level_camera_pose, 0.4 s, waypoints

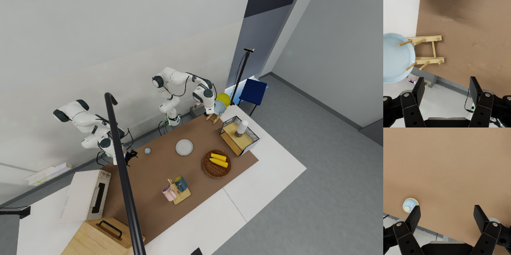R -524 1080 350, 15 99 -4, -57 5 -82, 87. L 159 964 786, 15 96 25, -66 28 -70, 66. Camera 1283, -2 84 54, 100 2 0
R369770337515599496443505418087 L540741446515596525434528430066

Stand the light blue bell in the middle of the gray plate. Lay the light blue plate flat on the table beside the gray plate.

R372793367528596491458504409087 L558747480526590535442543431058
